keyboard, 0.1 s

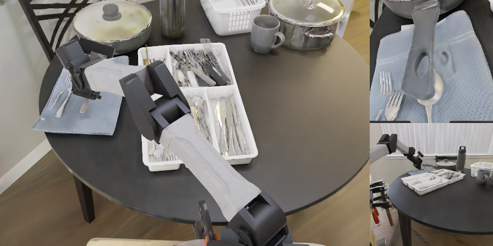R -276 770 877, -11 62 78, 95 29 -10, 5. Camera 819, 0 71 70, 100 0 0

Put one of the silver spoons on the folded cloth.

> a2 j1 x5
